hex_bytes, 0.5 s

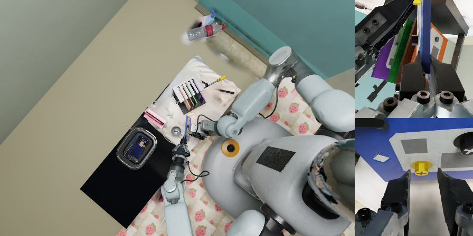R 70 1196 45, -51 86 -5, 12 13 98, 22. L 38 1148 25, 22 50 84, -96 26 9, 5. Camera 1286, 0 99 10, 100 0 0

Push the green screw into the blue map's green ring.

61290E79576D9267A5BFA800800800800800800FFF
